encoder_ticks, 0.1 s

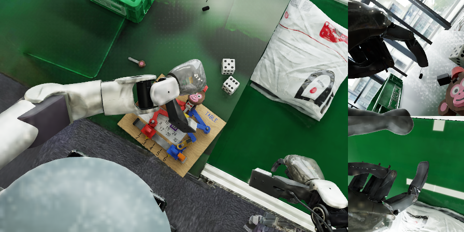R joints -47 -55 60 -96 9 32 7, 366 -287 143, -26 17 -95, 90 40 -18, 37, tips 93 96 104, 39 148 135, 15 103 70, -4 109 76, -20 104 68. L joints -57 2 -68 -63 -67 -34 9, 493 49 136, 36 31 -88, -72 69 -6, 54, tips 98 -97 97, 41 -159 135, 15 -102 70, -3 -112 70, -17 -107 70. Camera 141 -94 1157, 24 13 -96, 47 -88 0
1512,1422,2729,955,2152,2416,2129,37,93,96,104,39,148,135,15,103,70,-4,109,76,-20,104,68,1398,2074,1271,1330,1282,1657,2145,54,98,-97,97,41,-159,135,15,-102,70,-3,-112,70,-17,-107,70

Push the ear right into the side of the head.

1512,1422,2729,955,2152,2416,2129,41,93,96,104,39,147,135,15,103,70,-4,109,76,-20,104,68,1435,2107,1342,1292,1321,1641,2197,51,98,-97,97,41,-160,135,15,-102,70,-3,-112,70,-17,-107,70
